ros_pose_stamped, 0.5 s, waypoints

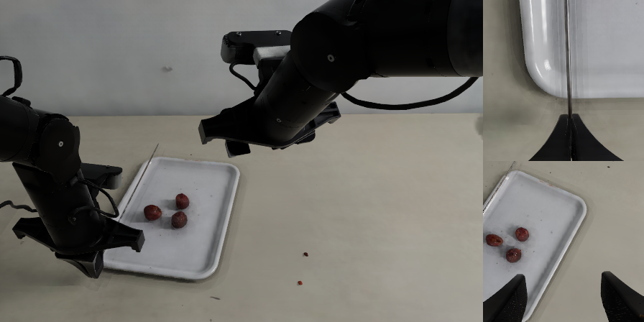R 373 -37 187, 52 27 -81, 35 -93 -9, 56. L 295 187 36, 0 0 -100, -15 -99 0, 2. Camera 1 -18 459, 77 -1 -63, -2 -100 -1
right_pose: {position: {x: 0.3732, y: -0.0370, z: 0.1866}, orientation: {x: -0.938, y: -0.155, z: -0.294, w: 0.094}}
right_gripper: {position: 0.0561}
left_pose: {position: {x: 0.2947, y: 0.1867, z: 0.0356}, orientation: {x: -0.997, y: 0.074, z: -0.002, w: 0.002}}
left_gripper: {position: 0.0016}

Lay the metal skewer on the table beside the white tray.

right_pose: {position: {x: 0.3798, y: 0.0579, z: 0.0816}, orientation: {x: -0.954, y: -0.195, z: -0.220, w: 0.054}}
right_gripper: {position: 0.0467}
left_pose: {position: {x: 0.3365, y: 0.2960, z: 0.0406}, orientation: {x: -1.000, y: -0.008, z: -0.003, w: 0.001}}
left_gripper: {position: 0.0000}
